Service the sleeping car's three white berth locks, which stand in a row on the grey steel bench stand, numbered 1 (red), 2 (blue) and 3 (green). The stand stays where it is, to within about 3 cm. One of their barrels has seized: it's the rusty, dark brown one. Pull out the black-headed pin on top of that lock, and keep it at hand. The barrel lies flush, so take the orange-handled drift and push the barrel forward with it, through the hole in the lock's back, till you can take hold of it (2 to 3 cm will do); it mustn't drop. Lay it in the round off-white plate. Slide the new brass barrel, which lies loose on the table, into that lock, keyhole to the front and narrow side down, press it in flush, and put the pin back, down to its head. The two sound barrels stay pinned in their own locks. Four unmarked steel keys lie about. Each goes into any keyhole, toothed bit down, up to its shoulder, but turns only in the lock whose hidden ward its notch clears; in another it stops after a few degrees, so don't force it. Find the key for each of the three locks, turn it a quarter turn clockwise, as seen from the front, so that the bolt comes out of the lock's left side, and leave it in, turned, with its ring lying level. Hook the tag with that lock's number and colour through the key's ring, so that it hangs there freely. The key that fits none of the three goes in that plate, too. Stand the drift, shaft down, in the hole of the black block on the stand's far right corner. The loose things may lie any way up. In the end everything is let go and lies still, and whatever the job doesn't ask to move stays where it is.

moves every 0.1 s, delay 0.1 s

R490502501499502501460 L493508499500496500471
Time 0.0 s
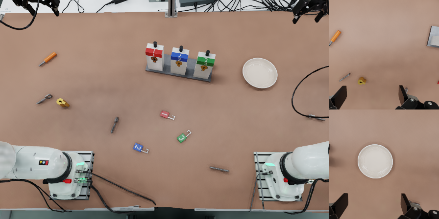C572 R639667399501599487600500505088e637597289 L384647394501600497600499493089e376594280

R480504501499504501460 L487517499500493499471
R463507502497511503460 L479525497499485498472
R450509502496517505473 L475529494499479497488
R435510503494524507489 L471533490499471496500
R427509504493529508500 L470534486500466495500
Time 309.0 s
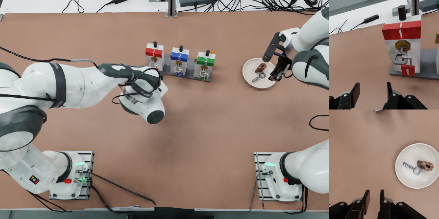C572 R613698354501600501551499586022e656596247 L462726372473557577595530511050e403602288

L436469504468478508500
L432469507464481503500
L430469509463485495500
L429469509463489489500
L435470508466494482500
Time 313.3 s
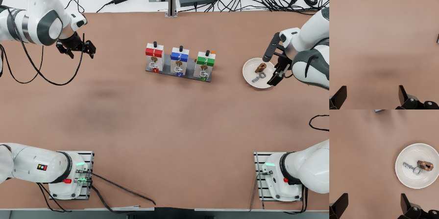C572 R613698354501600501551499586088e656596247 L399698381500600500600500499089e376592270

hold
hold
hold
hold
hold
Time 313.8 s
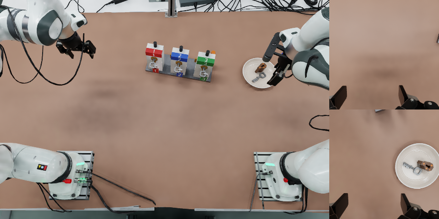C572 R613698354501600501551499586088e656596247 L399698381500600500600500499089e376592270

hold
hold
hold
hold
hold
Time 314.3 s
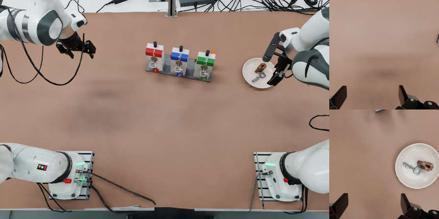C572 R613698354501600501551499586088e656596247 L399698381500600500600500499089e376592270

done
